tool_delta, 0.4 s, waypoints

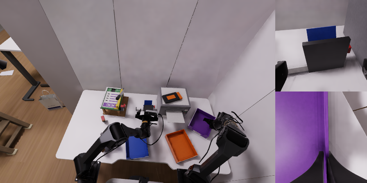R 564 929 393, 10 98 15, 82 1 -58, 3. L 88 888 504, 15 35 92, 99 1 -16, 100. Camera 972, 1 79 62, 100 -2 0

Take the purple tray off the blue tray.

R496501507499499501517 L502501499501501500500
